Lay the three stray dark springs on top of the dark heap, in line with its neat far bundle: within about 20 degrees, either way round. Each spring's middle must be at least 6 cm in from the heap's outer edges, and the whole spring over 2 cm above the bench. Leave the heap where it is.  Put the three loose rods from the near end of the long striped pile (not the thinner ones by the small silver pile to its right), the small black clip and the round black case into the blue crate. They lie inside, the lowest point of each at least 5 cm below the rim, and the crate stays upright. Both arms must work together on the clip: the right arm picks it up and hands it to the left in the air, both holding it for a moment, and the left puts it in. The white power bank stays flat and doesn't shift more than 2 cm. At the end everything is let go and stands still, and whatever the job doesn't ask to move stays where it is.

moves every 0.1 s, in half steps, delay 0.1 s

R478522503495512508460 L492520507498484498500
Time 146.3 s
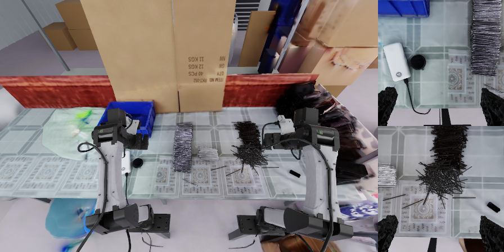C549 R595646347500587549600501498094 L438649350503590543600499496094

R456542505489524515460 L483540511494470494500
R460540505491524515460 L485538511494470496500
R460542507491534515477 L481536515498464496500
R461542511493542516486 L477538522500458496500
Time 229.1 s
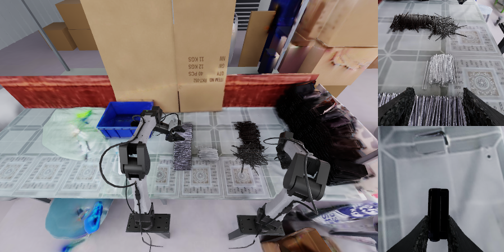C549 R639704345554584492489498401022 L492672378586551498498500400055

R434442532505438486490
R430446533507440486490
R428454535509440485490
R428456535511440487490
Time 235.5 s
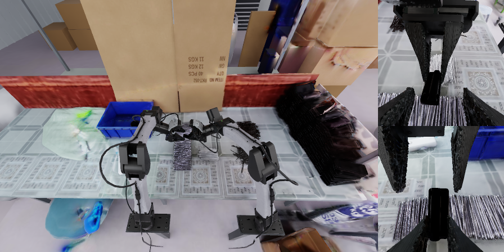C549 R497677379416553503506503600022 L492672378586551498498500400055

R492476495504494506490
R498482498504498504490
R500486498
R500490498
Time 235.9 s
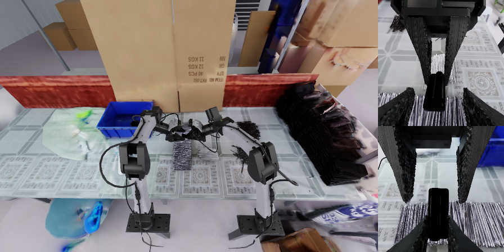C549 R496675378415552502504502600022 L492672378586551498498500400055

R500490498
R500490498
R500490498
R500490498
R500490498
R500490498
R500490498
R500490498
R500490498
R500490498 L500500500500500500460
R500492498 L500500500500500500460
R500492498 L500500500500500500462
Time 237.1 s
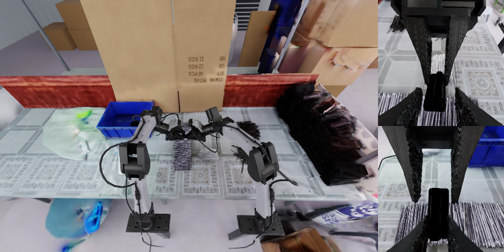C549 R496675378414552501503502600022 L492672378586551499498500400022

R502492502 L500500498498500500478
R502492502 L500500498498500500478
R500492502 L500500498498500500478
R500492502
R500492502
R502492502
R502492502
R502492502
R502492502
R502492502
R500492502
R500492502
R500492502
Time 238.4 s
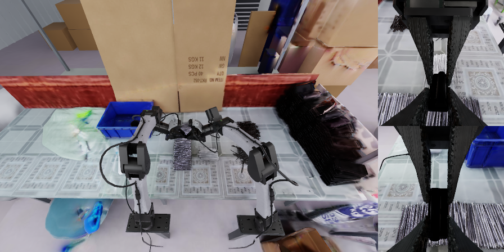C549 R496675378414552501503502600022 L492671378586551498498500400022

R500492502
R500492502
R500492502
R500492502
R500492502
R500494502
R500494502
R502494502
R500494502
R500494502
R500494504
R500494504
R500494504
R500494504
R500494504
R500494504502500500535
R500494504502500500535
R500494504502500500528
hold
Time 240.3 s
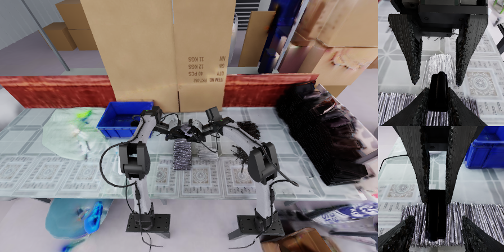C549 R496674378414551502503501600055 L492672377586551498498498400022

hold
hold
R502504502
R502508500
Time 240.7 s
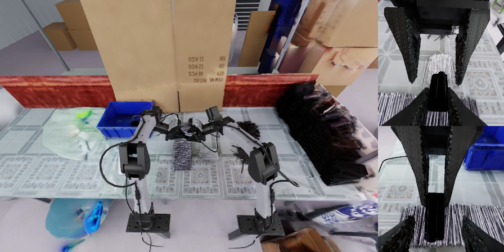C549 R495673378414550502503500600055 L492672377586551498498498400022

R508508497 L474488506
R514506499 L446474508
R514506497 L446472508
R518502495 L431476515497492508490
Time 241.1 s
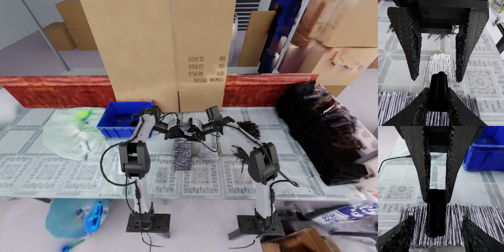C549 R495673378414550502503500600055 L487669380586551499499500400022

R522498493 L427484513489486515490
R522498495 L444490508489488515490
R528492494 L441504516485480521490
R532490494 L435516522480472527490
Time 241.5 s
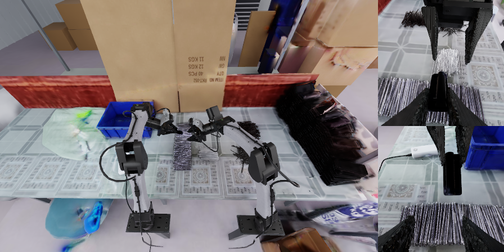C549 R497673378414551502503500600055 L479666383584554503505498400022

R538486492 L426520537478464532490
R539484489 L417522546476456534490
R541484485 L415524550478452533490
R541484483494498500500 L415526552480450533490
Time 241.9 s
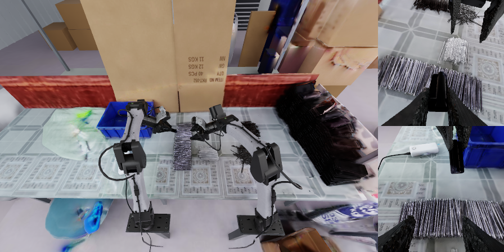C549 R501671379415552504504499600055 L470668388575565511523490403022

R541484479490498501500 L414524558484448533490
R543488477488500499500 L410524564488446531490
R542492475484500497500 L406522568492444531490
R542494475484500495500 L406520568496442528490
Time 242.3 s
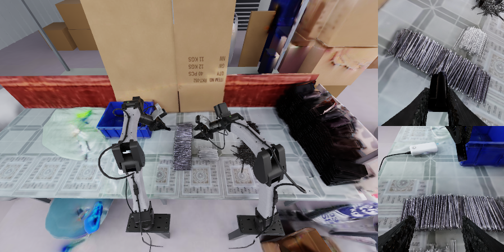C549 R507668378415553505506500600055 L460671395563575520546485412022

R542494473482500495500 L404514570500440528490
R544494473482502495500 L405510574502440526490
R544494471482502495500 L401506577506438524490
R544494471482502495500 L399502579510438523490
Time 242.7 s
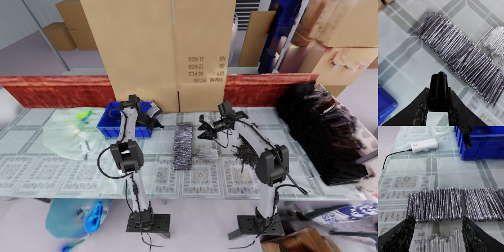C549 R512666377417555504508504600055 L450674402549581531568486428022

R544494471484502495500 L397496579511436521490
R544496471484504495500 L397492579513436519490
R544496469482504495500 L395488581517436519490
R544498469482504493500 L395482581521436517490
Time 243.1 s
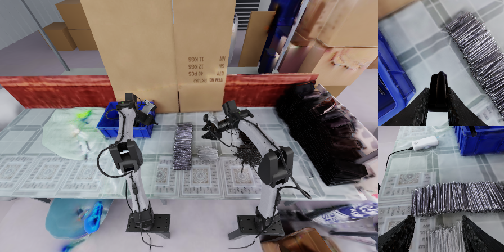C549 R517664375418557505510507599055 L441675409536584541583490446022

R546502469482504493500 L393474581525436516490
R546502471482504493500 L391468583527436514490
R546502473481504491500 L391466583529436512490
R546500473481504491500 L391462583531436512490
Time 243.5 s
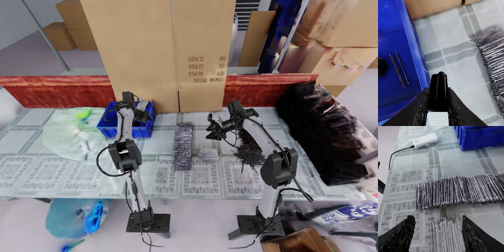C549 R523663373419559504514511598055 L430675418520582554596495472022

R546500471481504491500 L389460581535436510490
R548504469481506491500 L389456583539436509490
R546504469481506491500 L391474585539444509490
R544502469481506491500 L393494587535450510490
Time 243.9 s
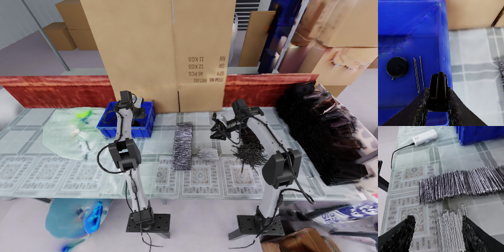C549 R528662372421561504516514598055 L421674425507578562600497493022

R534506472483504491500 L411498572529462510490
R532506474484504493500 L428518563521472511490
R532506474484502493500 L442522556517480511490
R534504474484504493500 L448528558515484513490
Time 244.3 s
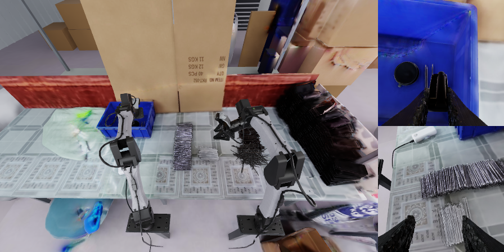C549 R532661371422563504519517597055 L414682432499576565600496506022

R528504476486502493500 L451512549515486513490
R526508474486502493500 L455520545513488513490
R528506474486502495500 L457524545513488513490
R530506474484504495500 L457528551513488513490
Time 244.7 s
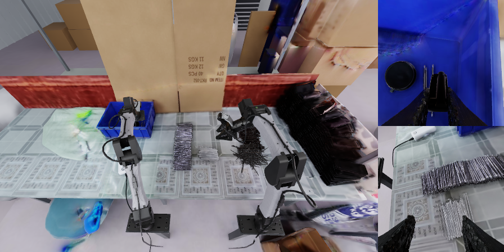C549 R535660370424564504521519596055 L413694436500578563600495507022

R528504476486504495500 L459520547513488513490
R525504476486502495500 L461518543511488513490
R523504476486502495500 L460508539513488513490
R523504476486502495500 L460500539515490515490
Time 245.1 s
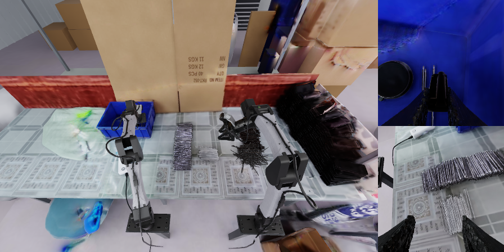C549 R538660369425565505523520595055 L412703439499580561600495508022

R521506477486502495500 L462500535513490513490
R519506477486500497500 L462496535513490513490
R517506479488500497500 L462492533513490515490
R517506479488500497500 L464490528513490513490
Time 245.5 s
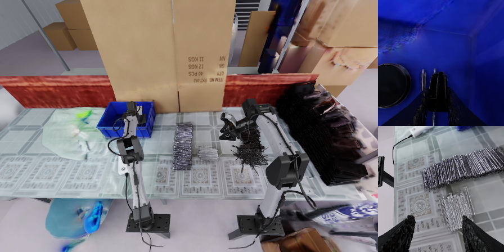C549 R539659368425566504524521595055 L411707441499580560599495508022

R517508479488502497500 L464492526511490513490
R517508479488502497500 L464492528511490513490
R517506479488502497500 L466494526511490513490
R515508479486502497500 L465494518509490513490
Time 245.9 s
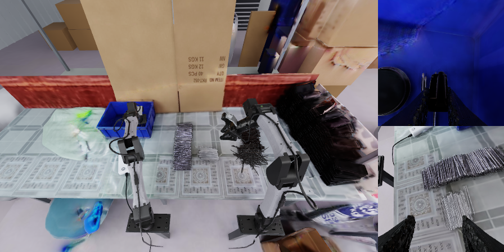C549 R540659368426567505525520595055 L411709442499579561600495508022

R513510479486500497500 L467494516507490514490
R511510479486500499500 L467492516507490514490
R511510481488500499500 L467492516507490514490
R511510481488500499500 L469492512507490512490
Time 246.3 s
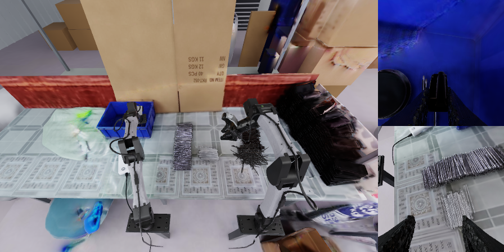C549 R540659368426567505525521595055 L410709443498579562600495509022

R511510481488500499500 L469492512507490512490
R511510481486500499500 L469492510507490512490
R511510481486500499500 L469492512507490512490
R509510481486500499500 L469492510507490512490
R509510483488500499500 L469494510507490512490
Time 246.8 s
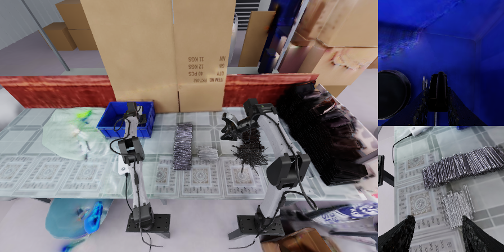C549 R540659368426567505525521595055 L410709443498579562600495509022

R509510483488500499500 L469494510507490512490
R509510483488500499500 L469494510507490512490
R509510483488500499500 L469494510507490512490
R509510483488500499500 L471494510507490512490
R509510483488500499500 L475492510505492510490
R509510485488500499500 L480492505503494508490
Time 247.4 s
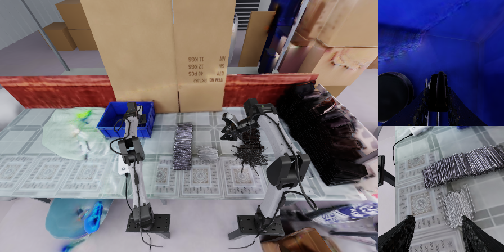C549 R541659367426567504525522594055 L409709444496578563599497510022

R505510488490500499500 L484492505502494506490
R501508492492500499500 L486492505504496506490
R500508496 L486492505504496506490
R500508498 L486492505504496504490
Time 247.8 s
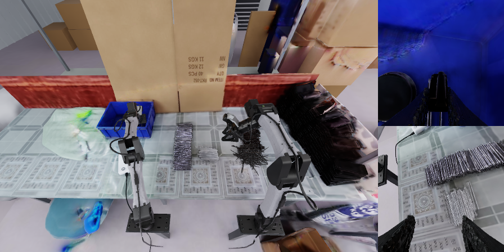C549 R542659366426567502525524594055 L409710443495578562599498511022

R500508498 L486486507504496506490
R500508500 L488486507504496504490
R500508500 L488486507504496504490
R500508500 L486486507504496504490
R500508500 L486484507504496504490
R500508500 L488486507504496504490
R500508500 L488484507504496504519
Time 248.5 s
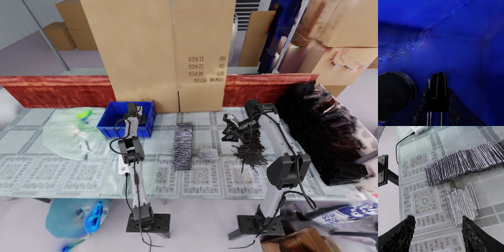C549 R542659366426567502525525594055 L408710443494578562599498511022

R500506500 L488484507504496504519
R500506502 L488484507504496504517
R500506502 L488486507504496506500
R498506502 L488486507504496506500
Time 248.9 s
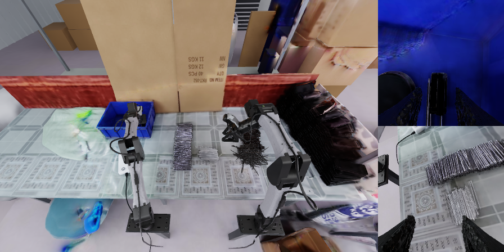C549 R542659365426568501525525593055 L408710443494578562599499511039

R500506502 L488486507504498504500
R500506502 L490460499506498504500
R500508502 L491434491508498503500
R498506502 L497398480510498503500
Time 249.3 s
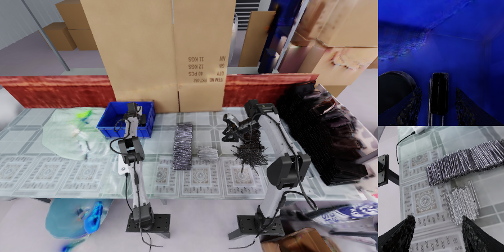C549 R542659365426568501525525593055 L408711443494579562599499512039

R498506502 L498354470514498505500
R498506504 L495350480518498507500
R500506504 L493330478522498507500
R498506502 L492338470518498505500
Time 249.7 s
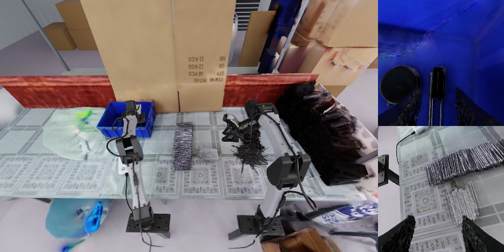C549 R542659365426568502525525594055 L409697440493576565599499512039

R498508502 L493348458514498503500
R500508502 L493344452512498503500
R498508502 L494372462510498503500
R498508502 L494398474510500503500
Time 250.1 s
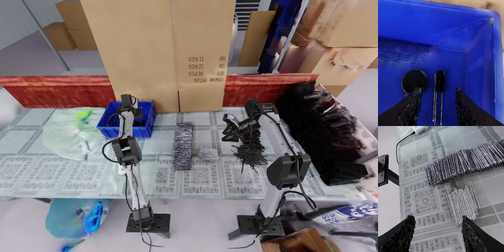C549 R542659365426568502525525594055 L408682436492574567599500513039

R500508502 L497424484510500503500
R500508502 L497438486508500503500
R500508502 L497438488510500503500
R500508502 L495436490510500503500
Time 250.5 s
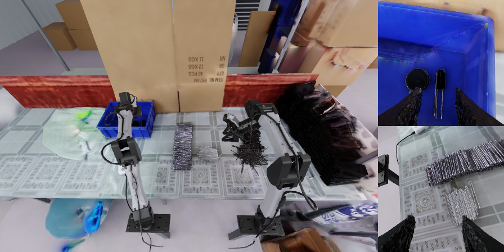C549 R542659365426568502525525594055 L408681435492574567599500513039

R500508502 L495436490510500503500
R498508502 L495436490510500503500
R498508502 L495434492512500503500
R498508502 L495434492512500503500
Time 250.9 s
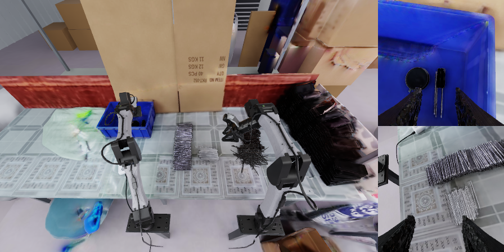C549 R542659365426568502525525594055 L408681435492575566599500513039

R500508502 L495432492512500503500
R500508502 L495432492512500503500
R498508502 L495432492512500503500
R498508502 L495432492512500503500
R500508502 L495432492512500503500
R500508502 L496436494512500503500
R500508502 L496448496510500503500
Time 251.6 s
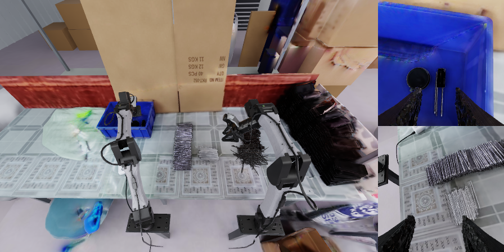C549 R542659365426568502525525594055 L408677434491573567599500513039

R498508502 L498468500508500501500
R498508502 L500490502
R500508502
R500508502
